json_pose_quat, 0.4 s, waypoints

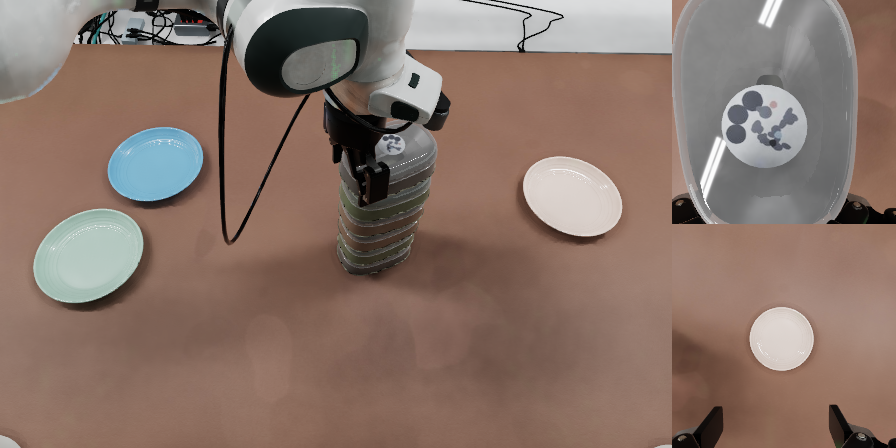R 531 -496 448, 1 0 -100, 30 -95 1, 88. L 397 -24 256, -1 0 -100, -90 -43 1, 84. Camera 0 0 802, 51 0 -86, 1 -100 1
{"right": {"position": [0.531, -0.496, 0.448], "rotation": [0.003, 0.988, 0.152, 0.003], "gripper": 0.088}, "left": {"position": [0.397, -0.024, 0.256], "rotation": [0.001, 0.844, -0.536, -0.004], "gripper": 0.084}}

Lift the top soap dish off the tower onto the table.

{"right": {"position": [0.501, -0.391, 0.404], "rotation": [-0.001, 0.914, 0.405, 0.009]}, "left": {"position": [0.443, 0.072, 0.272], "rotation": [0.003, 0.828, -0.560, -0.001], "gripper": 0.074}}
